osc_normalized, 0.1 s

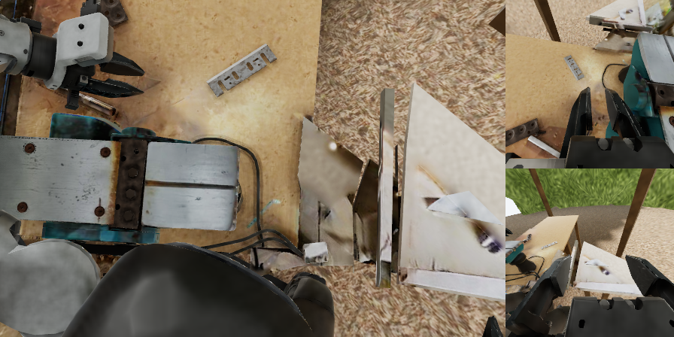R 167 -275 231, 88 40 -26, 40 -91 -4, 80. L 231 238 140, 32 -71 -62, -87 -48 9, 21. Camera 108 10 761, 14 7 -99, 45 -89 0

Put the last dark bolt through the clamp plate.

[0.000, 0.000, 0.000, 0.000, 0.000, 0.000, -1.00, 0.075, 0.061, -0.070, 0.028, 0.055, 0.182, 0.48]
